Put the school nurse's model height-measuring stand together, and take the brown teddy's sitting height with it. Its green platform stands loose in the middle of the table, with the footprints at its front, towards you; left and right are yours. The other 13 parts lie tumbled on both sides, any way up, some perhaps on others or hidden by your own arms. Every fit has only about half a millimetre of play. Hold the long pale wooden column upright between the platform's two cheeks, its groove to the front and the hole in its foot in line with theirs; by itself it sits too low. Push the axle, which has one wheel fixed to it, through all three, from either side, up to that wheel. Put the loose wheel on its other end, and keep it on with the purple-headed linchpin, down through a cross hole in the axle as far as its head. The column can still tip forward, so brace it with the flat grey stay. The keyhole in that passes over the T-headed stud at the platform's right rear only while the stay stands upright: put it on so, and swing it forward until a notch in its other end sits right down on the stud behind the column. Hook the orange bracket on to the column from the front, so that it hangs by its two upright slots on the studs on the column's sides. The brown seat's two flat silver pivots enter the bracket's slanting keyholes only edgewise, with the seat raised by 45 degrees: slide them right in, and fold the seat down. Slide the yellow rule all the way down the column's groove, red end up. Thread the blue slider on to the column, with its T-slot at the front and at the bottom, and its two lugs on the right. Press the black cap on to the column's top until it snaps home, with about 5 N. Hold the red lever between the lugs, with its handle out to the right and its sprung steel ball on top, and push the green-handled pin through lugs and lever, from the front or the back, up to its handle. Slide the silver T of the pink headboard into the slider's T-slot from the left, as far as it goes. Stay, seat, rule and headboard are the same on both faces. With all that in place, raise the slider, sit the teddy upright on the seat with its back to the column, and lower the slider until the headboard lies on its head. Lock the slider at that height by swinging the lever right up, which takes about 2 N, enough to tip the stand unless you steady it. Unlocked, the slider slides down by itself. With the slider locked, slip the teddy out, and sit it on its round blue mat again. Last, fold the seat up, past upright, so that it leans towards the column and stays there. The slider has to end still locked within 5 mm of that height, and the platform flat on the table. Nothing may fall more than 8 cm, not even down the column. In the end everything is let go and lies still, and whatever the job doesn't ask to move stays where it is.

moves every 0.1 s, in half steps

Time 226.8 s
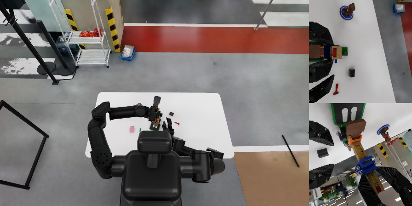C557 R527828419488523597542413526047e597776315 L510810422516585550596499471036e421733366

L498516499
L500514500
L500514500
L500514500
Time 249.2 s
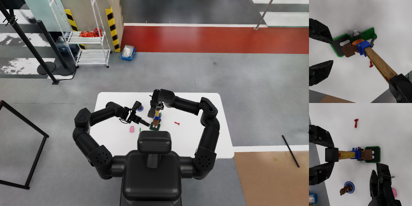C557 R510792423508596527404500530036e581723367 L492825404566575503559450437044e398733354

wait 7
R500502500
R500504500
R500504500
R500504500
R500504500
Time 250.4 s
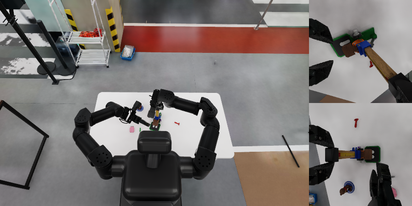C557 R510793423508596527405500530036e580723367 L492825404566575503559450437044e398733354

Re500490500
Re500488500
R502500501
hold
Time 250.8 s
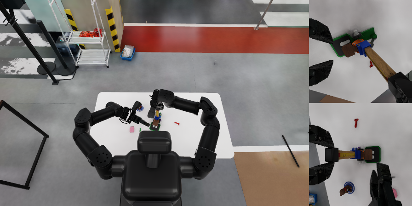C557 R510793424508596527405500530036e580722367 L492825404566575503559450437044e398733354

hold
R498502499
R498504499
R500508500
R500510500
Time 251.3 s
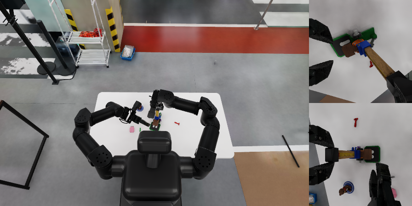C557 R509794423508596527404500529036e580722367 L492825404566575503559450437044e398733354

R502508501e500490500
R502504501e500488500
hold
hold
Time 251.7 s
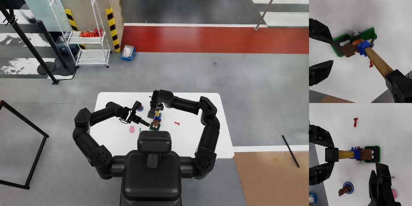C557 R509795423508596527404500529036e580721367 L492825404566575503559450437044e398733354

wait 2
R500506500
R500510500
R500512500
R500512500
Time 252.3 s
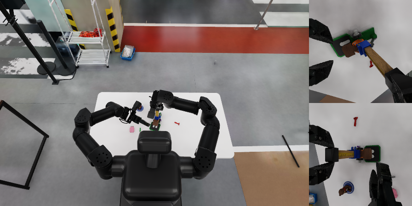C557 R509796424508596527404500530036e580721367 L492825404566575503559450437044e398733354

R501514498
R504514498
R503508500
R503506500
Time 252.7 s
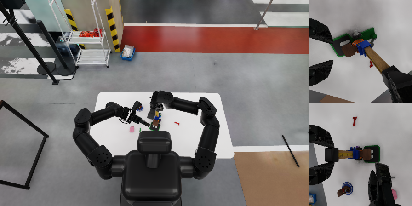C557 R509797424508596527404500530036e580722367 L492825404566575503559450437044e398733354

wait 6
R501504498500498500514
R501504498500498500509
R503504497498500499508
R500496500
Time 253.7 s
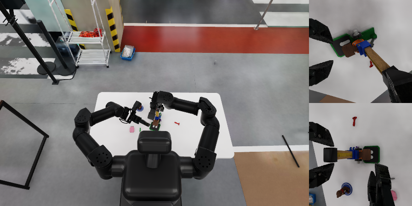C557 R510798423508596527404500529044e580722367 L492825404566575503559450437044e398733354

R499494502
R497496503
R499496502
hold
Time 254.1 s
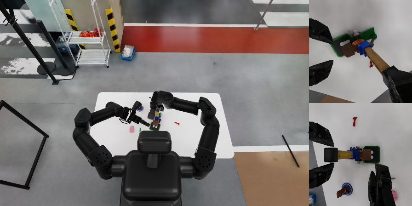C557 R510798424509596527404500529044e580722367 L492825404566575503559450437044e398733354

hold
hold
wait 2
R500484497
R498470496
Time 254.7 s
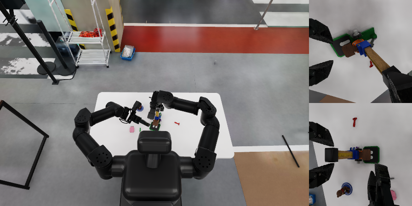C557 R509796423509596526404501529044e580721367 L492825404566575503559450437044e398733354

R500454494502502501500
R503448490502506501500
R512462492500514503500
R519482495499520504500
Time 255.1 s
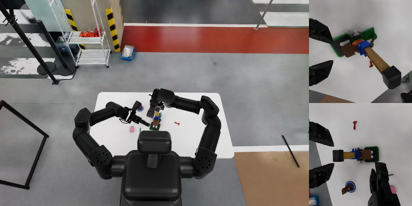C557 R510788421509596526406499535044e582718367 L492825404566575503559450437044e398733354

R525492498499524504500
R525494498498526506500e514486496
R524492499496526505500e511482496
R529490503499526502500
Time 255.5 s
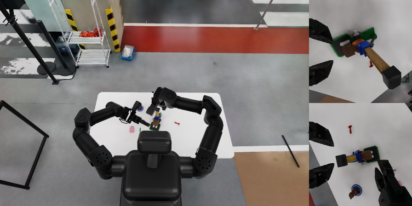C557 R515786421510597522414497552044e584716366 L492825404566575503559450437044e398733354

R527494499499526504476
R525494498499526504476
R525494498497526503481e511484496
R524494499496526505492e508480496
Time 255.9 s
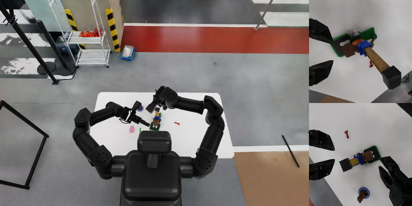C557 R518785420511598519424496565023e586716365 L492825404566575503559450437044e398733354

R529494503499526504500
R527496502499526504500
R525498498499526504500
R524498499499526504500
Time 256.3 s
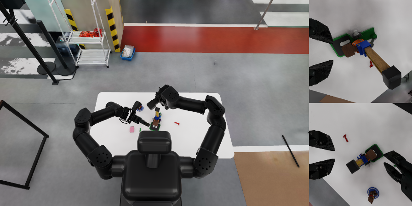C557 R524783420511598516439494579022e588714365 L492825404566575503559450437044e398733354

R525500498497526503500e505482497
R527498499496528505500e505478497
R527496505500526503500
R529500503500526503500
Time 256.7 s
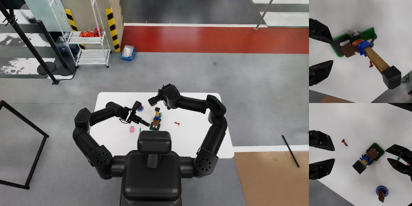C557 R528782420511599512456494589022e589712364 L492825404566575503559450437044e398733354

R527504499497526503500
R525504498496526505500
R526504501498528506500
R527506502499528504500e505490497
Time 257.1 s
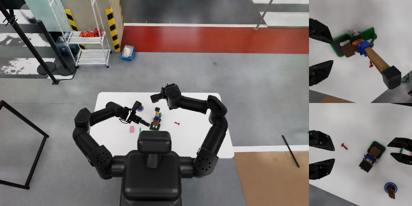C557 R532782420510599509471494595022e590712364 L492825404566575503559450437044e398733354

R527508502499528504500e504488498
R530504504499526502500
R529512503497526503500
R527520502499528504500
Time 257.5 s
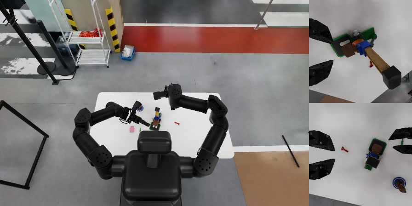C557 R537784420508600506491495599022e590712363 L492825404566575503559450437044e398733354

R526544501499528504500
R526564501496526505500
R518548497496516502500
R517548499497516503500
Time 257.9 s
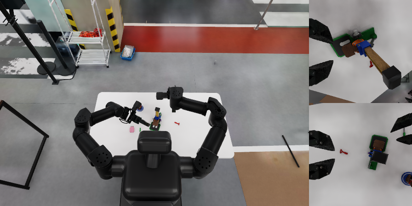C557 R541793420506600504506496600022e590719363 L492825404566575503559450437044e398733354

R517560501500520503500
R518564494497518503500
R515564494497518503500
R518570500497520503500
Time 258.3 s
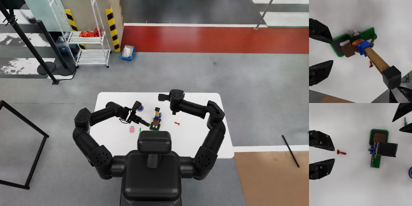C557 R544805420504600503519496598022e590727362 L492825404566575503559450437044e398733354

R517566496496518502500
R517564496497518503500
R517568499499520504500
R518564494497518503500
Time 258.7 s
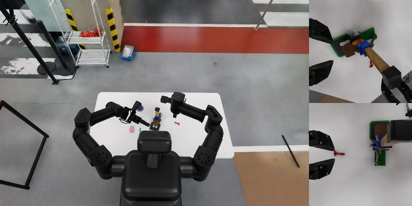C557 R547818420502600501531498595022e589736360 L492825404566575503559450437044e398733354

R514566493496516502500
R513564497497516503500
R512560495497514503500
R508548496499510502500
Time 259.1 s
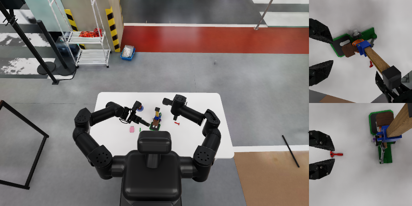C557 R549829420500600500540500592022e588743358 L492825404566575503559450437044e398733354

R505540497
R503534497
R504528498
R503522500500502500500
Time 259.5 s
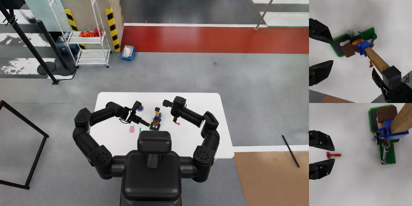C557 R549834419500600500541500591022e587747357 L492825404566575503559450437044e398733354

R504518501
R504518501
R504518501
R503518500
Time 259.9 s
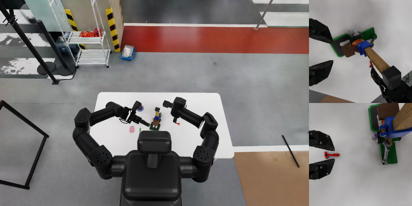C557 R549838419500600499542501591022e586748357 L492825404566575503559450437044e398733354

R503514500
R503508500
R504504501e499494504
R504502501e499492504
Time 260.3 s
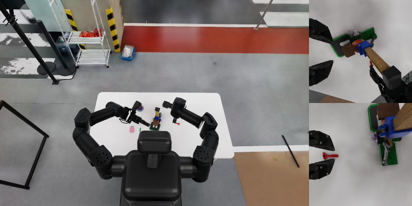C557 R549839419499600500542501591022e585749357 L492825404566575503559450437044e398733354

R509500502
R507502501
R504502498
hold
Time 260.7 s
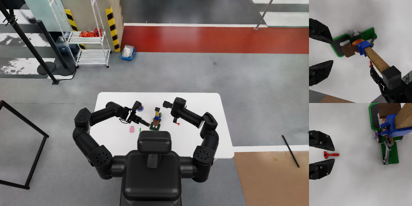C557 R550839419500600500542500591022e586748357 L492825404566575503559450437044e398733354

hold
hold
hold
R500510500
